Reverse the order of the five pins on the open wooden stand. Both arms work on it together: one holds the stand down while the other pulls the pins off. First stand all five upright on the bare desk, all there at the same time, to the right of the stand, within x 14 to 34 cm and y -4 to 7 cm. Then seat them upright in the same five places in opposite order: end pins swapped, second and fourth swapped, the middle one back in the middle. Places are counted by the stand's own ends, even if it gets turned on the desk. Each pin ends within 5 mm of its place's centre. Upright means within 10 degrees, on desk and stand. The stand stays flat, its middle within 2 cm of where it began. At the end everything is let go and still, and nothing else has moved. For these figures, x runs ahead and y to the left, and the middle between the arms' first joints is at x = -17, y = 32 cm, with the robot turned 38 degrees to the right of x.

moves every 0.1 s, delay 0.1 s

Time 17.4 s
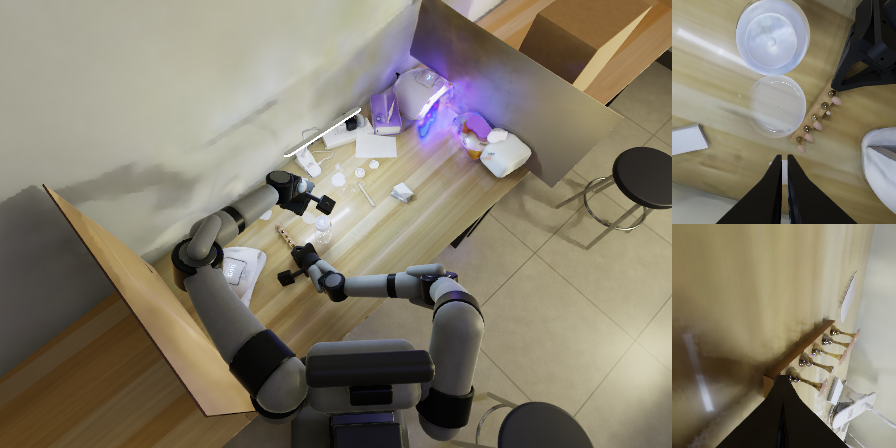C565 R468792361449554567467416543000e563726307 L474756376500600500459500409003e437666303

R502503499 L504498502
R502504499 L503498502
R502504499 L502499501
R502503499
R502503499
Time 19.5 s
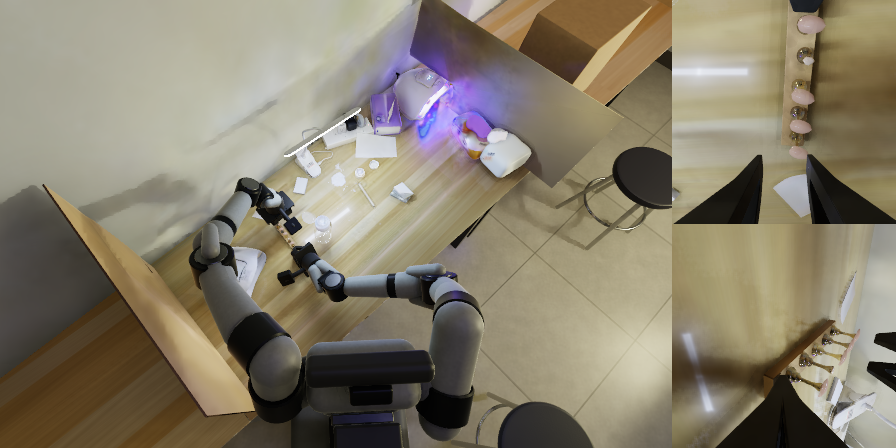C565 R468792361449554567467416543000e563726307 L456782380502600498423500436027e438685309

R502505499
R502505499
R502505499
R502505499
R502505498
R503505499
R503505499
R502505499
R503505499
R503505499
R502505498
R502505499 L501508500
R502506499 L502515500
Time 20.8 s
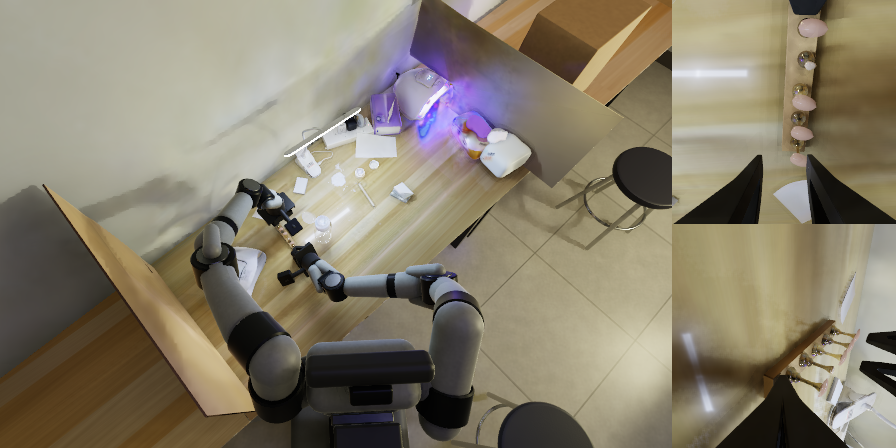C565 R468792361449554567467416542000e563726307 L456783380502600498423500436027e439686309

R502506499 L503517499
R502506499 L503514499
R503506499 L502507501500501500493
R503506498 L501504501501501500493
R503506498 L502501501501500499481
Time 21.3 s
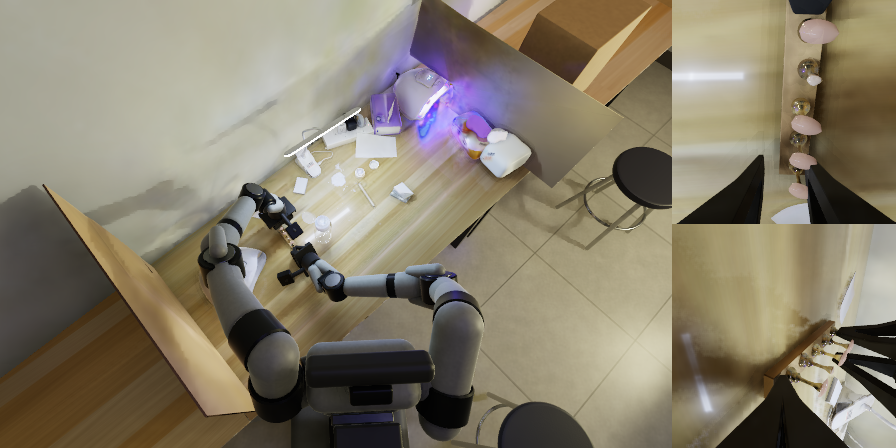C565 R467792362449554567467416542000e563726307 L456789379501600498422499437023e441690310

R503506498 L502500501500500499486
R503506498 L501500500500499500494
R503506498 L503500500
R503506498
R503506498
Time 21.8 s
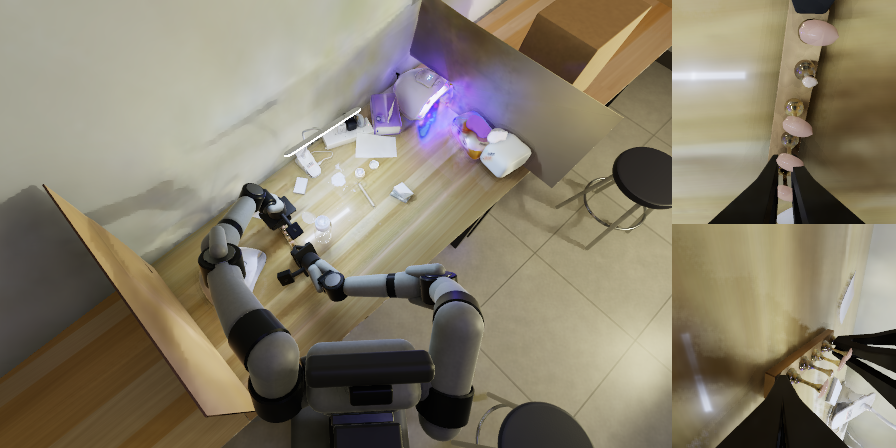C565 R467792362449554567467416542000e563726307 L456790380502600498422500437008e441690310

R503506498 L498497500
R503506498 L497494499
R503506498 L499489499
R502506498 L498486500
R502506498 L498490500
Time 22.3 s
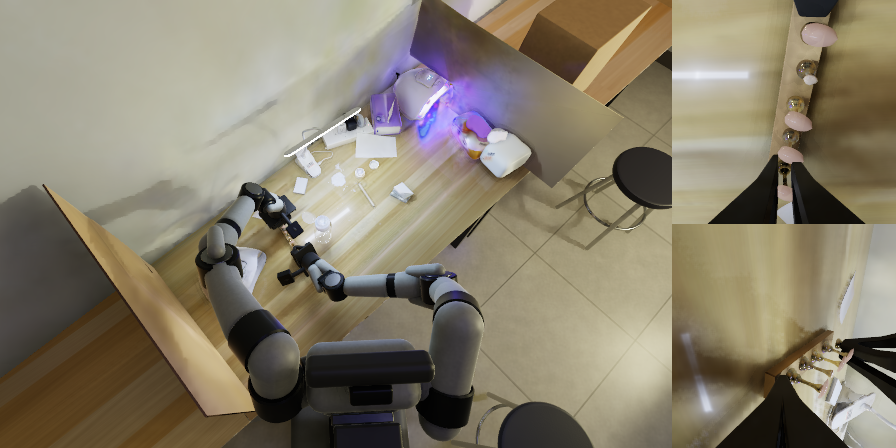C565 R467792362449554567467416542000e563726307 L457787380503600499423502437008e440689310

R503506498 L496497500
R503506498 L495501498
R503506498 L496501498
R503506498 L497501497
R503506498 L497501497
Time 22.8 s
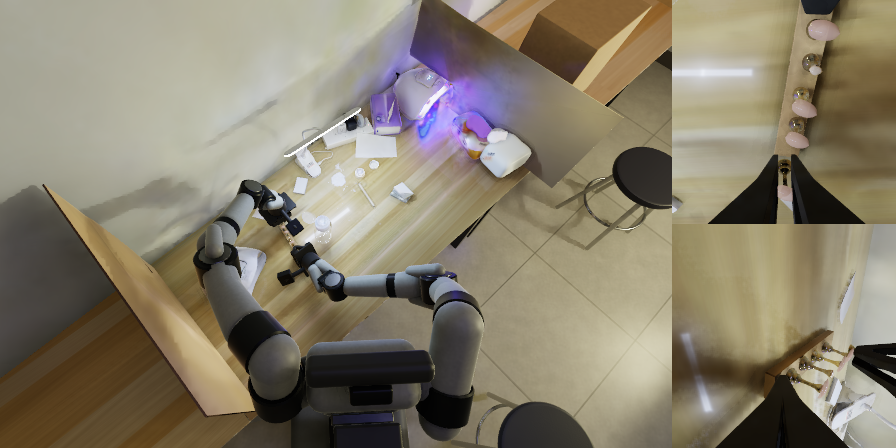C565 R467792362449554567467416542000e563726307 L457785381503600499422502437008e440687310

R503506498 L497501498
R503506498
R503506498
R503506498
R503506498
R503506498
R503506498
R502506498 L500486500
R502506498 L500471500
R502506499 L505449502501499501500
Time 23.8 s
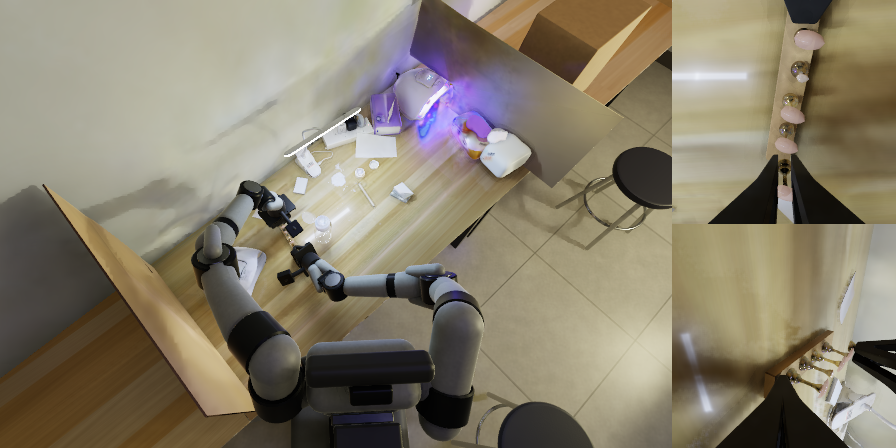C565 R467792362449554567467416542000e562726307 L457783379502600497423500437008e439685309

R502506499 L511435503501497501500
R502506499 L531439500502488500500
R502506498 L545449498503479500500
R502506498 L559466492503474499500
R502506498 L565477492503470499500
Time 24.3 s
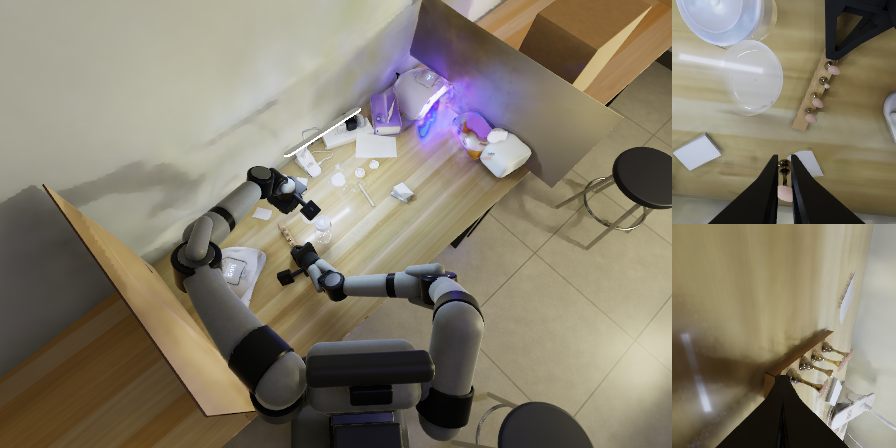C565 R467792362449554567467416542000e562726307 L470758378502600500440501420008e437670304

R502506498 L569489493503470499500
R503506498 L575496493504471498500
R503506498 L575509493503479498500
R503506498 L574519493502487498500
R503506498 L564537494501495498500
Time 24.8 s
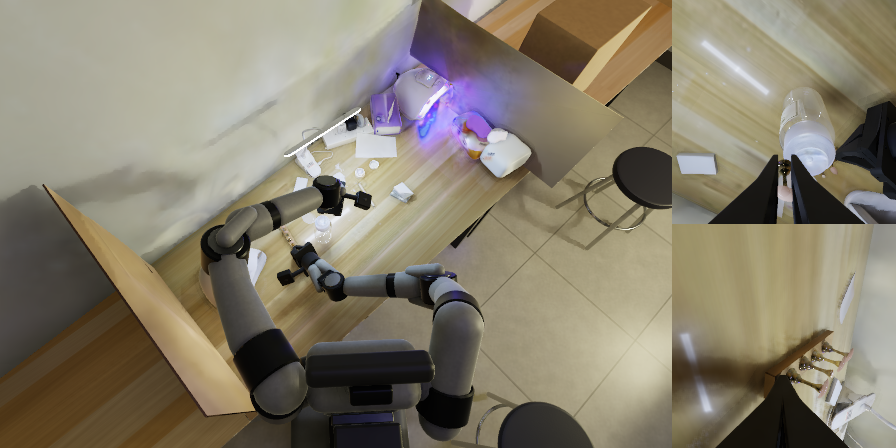C565 R467792362449554567467416542000e562726307 L502757375501600505485505401008e450670311

R503506498 L552550495
R502506498 L533560497
R503506498 L520563500
R503506498 L509553499
R503506498 L505541499
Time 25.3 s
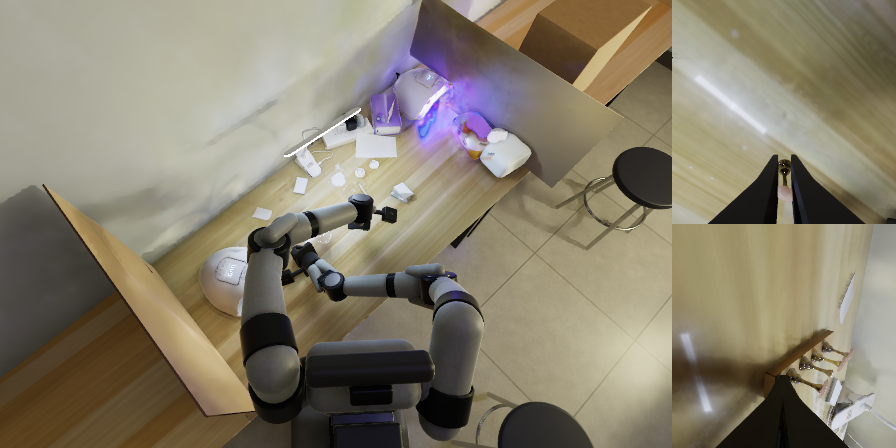C565 R467792362449554567467416542000e562726307 L519782373503600504489505401008e466687318

R503506498 L505521503
R502506498 L507511503502502499500
R502506498 L506503504503501499521
R503506498 L504500504503501499521
R503506498 L503499503502501499515e504497500
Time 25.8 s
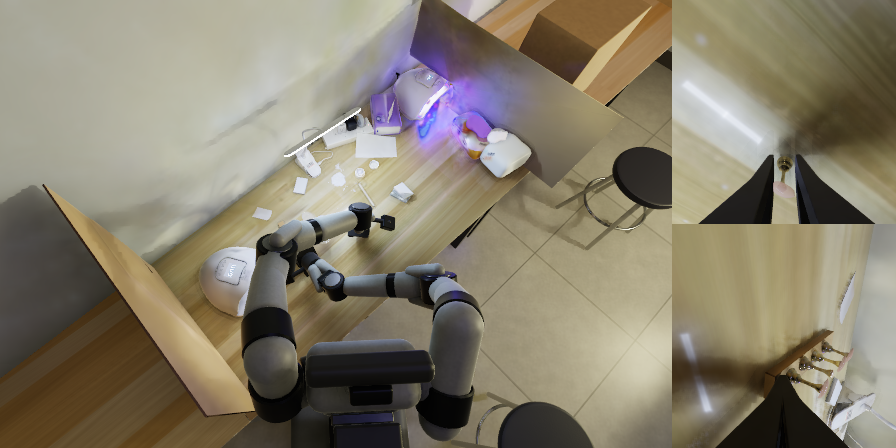C565 R467792362449554567467416542000e562726307 L520791373503600505489505401020e468694318

R503506498 L502499503e504496500
R502506498 L504498504
R502506498 L505497505
R503506498 L503499502
R503506498 L501494502
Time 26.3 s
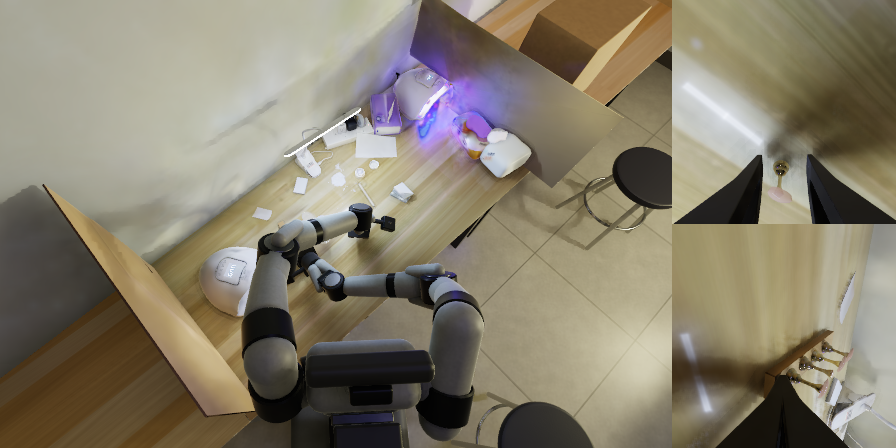C565 R467792362449554567467416542000e562726307 L520792373503600505488505401028e469693318

R503506498 L501487502
R502506498 L499470502
R503506498 L498458499499501500500
R503506498 L488443501498505500500
R503506498 L480436503498510500500
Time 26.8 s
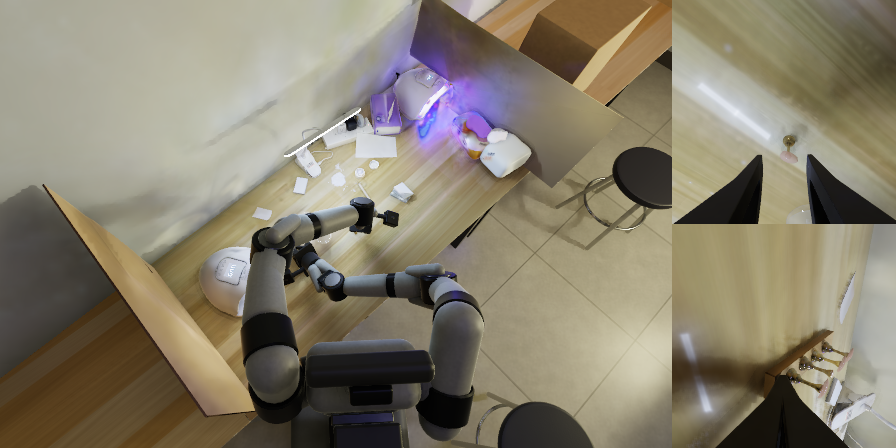C565 R467792362449554567467416542000e562726307 L521779373504600506484507402028e465685317

R503506498 L461441507498515499500
R503506498 L447451508497518498500
R502506498 L432466508497520498500
R503506498 L426476509497521499500
R503506498 L423488507496520499500
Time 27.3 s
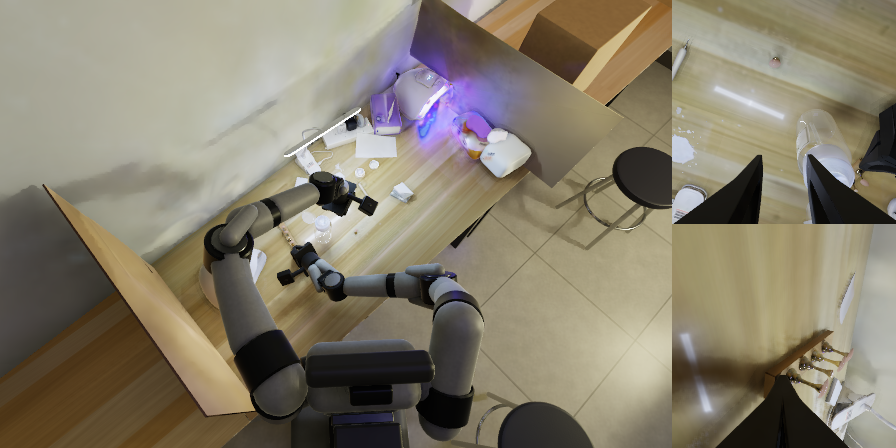C565 R467792362449554567467416542000e562726307 L502755375510600499452504412028e449667310

R503506498 L425496507496519499500
R503506499 L429513505497513499500
R503506498 L434527504498509500500
R503506498 L451548500498505500500
R503506498 L466559501
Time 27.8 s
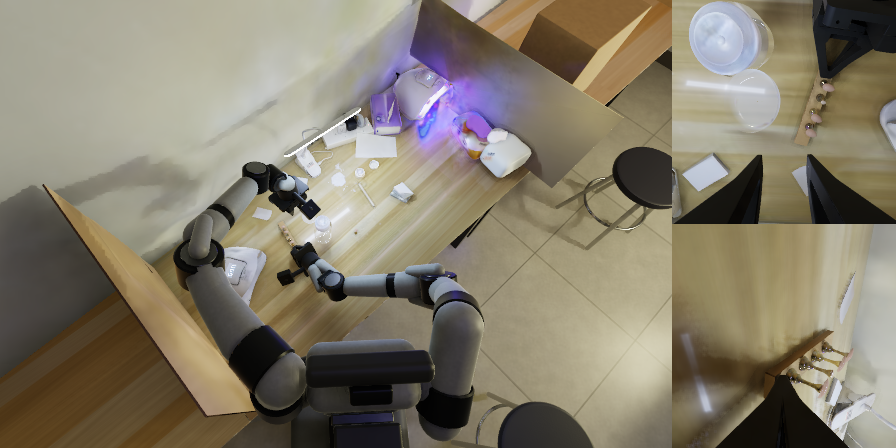C565 R467792362449554567467416542000e562726307 L468759377509599492430501428028e437671305

R502506498 L486556498
R503506498 L500548498
R503506498 L505531499
R502506498 L506520501
R503506498 L502509501
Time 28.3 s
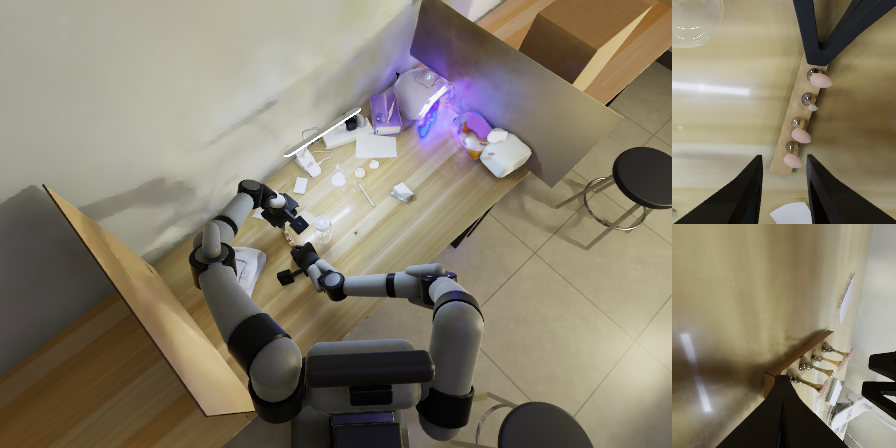C565 R467792362449554567467416542000e562726307 L461782376509599491430500429028e438684309

R503506498 L501503501
R503506498 L502500500
R503506498
R502505498
R503506498
R503506498
R502506498
R503506498
R503506498
R503506498
R503506498
R502506498
R503506498 L494502500
R502506498 L488503500499499501500
R503506498 L487512500
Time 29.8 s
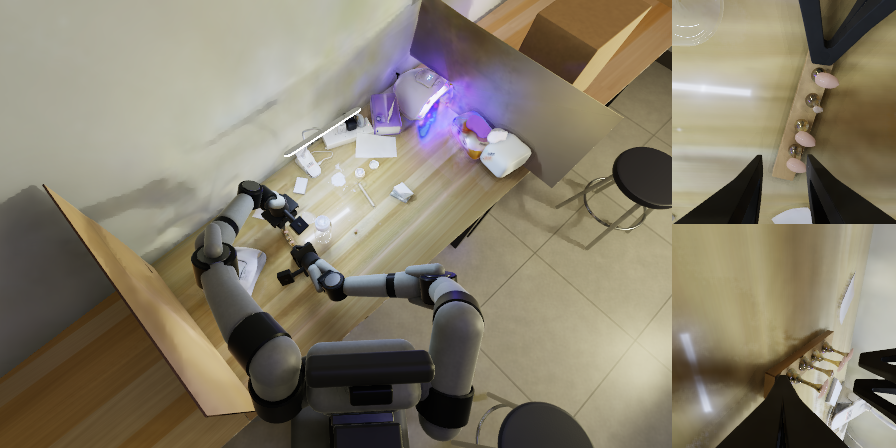C565 R467792362449554567467416542000e562726307 L460783376510599491430501429028e439686309

R503506498 L491520499
R502506498 L498519497
R503506498 L501514497
R503506498 L501506500500500501493
R503506498 L499503501500500501493
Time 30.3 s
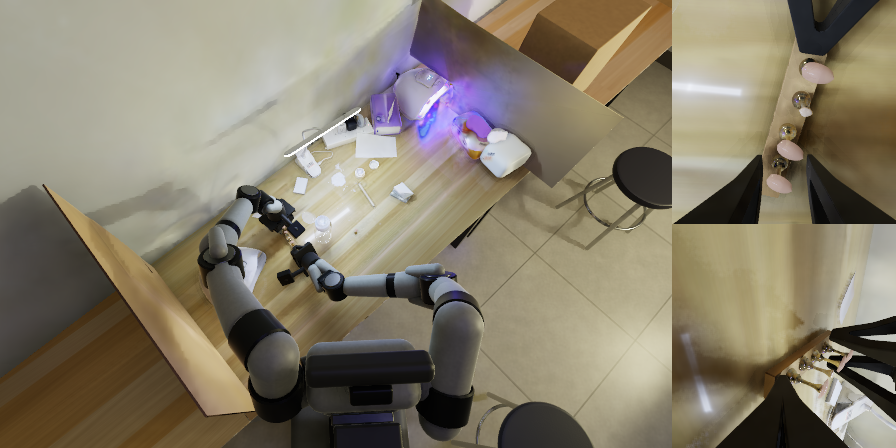C565 R467792362449554567467416542000e562726307 L458790376509599490430499428027e441690310

R503506498 L499502501500500501481
R503506498 L497501501500500501486
R503506498 L498501499500500501495
R503506498 L498501499
R503506498 L497501499
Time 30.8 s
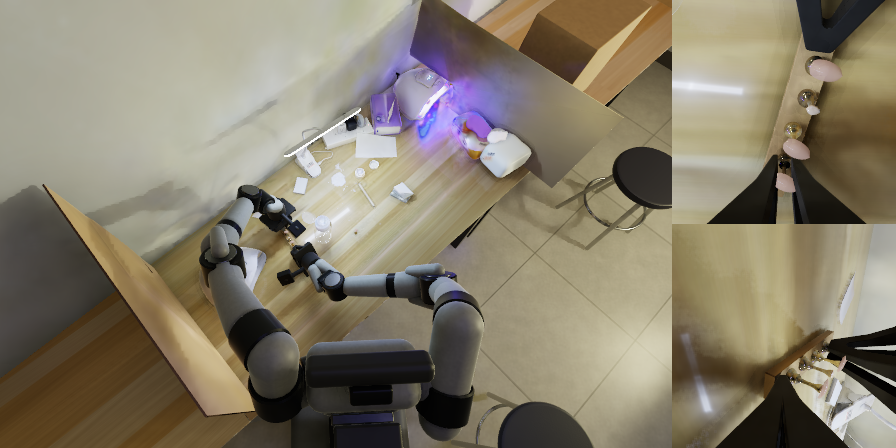C565 R467792362449554567467416542000e562726307 L458790377509599491430499428008e441691311

R503506498 L498500500
R503506498 L497498499
R503506498 L496496499500499502500
R503506498 L496491499
R503506498 L496487499
R503506498 L496490499
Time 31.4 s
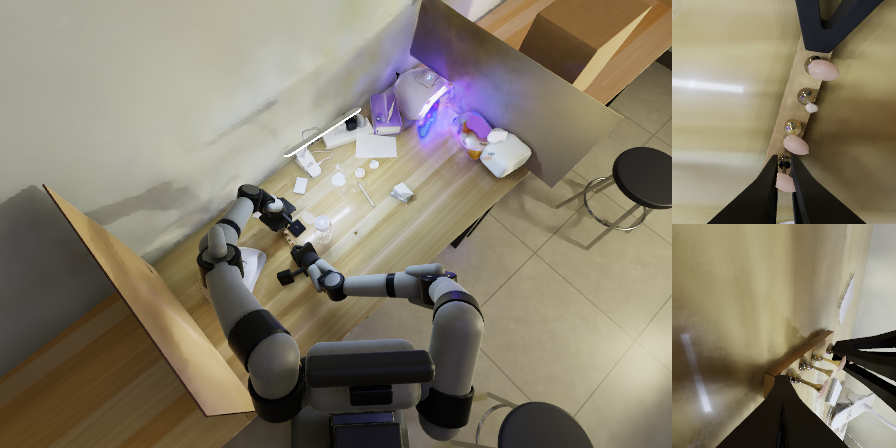C565 R467792362449554567467416542000e562726307 L458788377508599491431500428008e440689310

R503506498 L496496499
R503506498 L497501498
R503506498 L498502497
R503506498 L498501497
R503506498 L498501497
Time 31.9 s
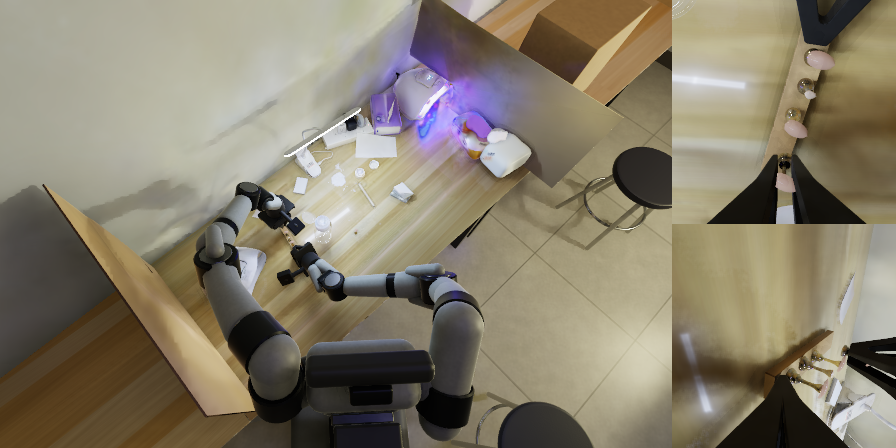C565 R467792362449554567467416542000e562726307 L457786377508599492431500428008e440688310

R503506498 L499501499
R503506498
R503506498
R503506498
R503506498
R503506498
R503506498
R503506498 L501486500
R503506498 L501472499
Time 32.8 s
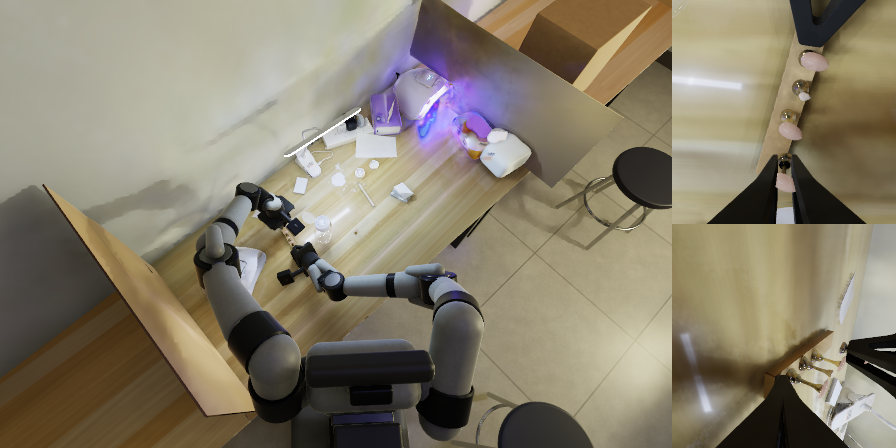C565 R467792362449554567467416542000e562726307 L457786376508599491431498428008e439686309

R503506498 L503450500
R503506498 L503437502
R503506498 L519439498502497500500
R503506498 L534446494502495500500
R503506498 L551464488501490500500
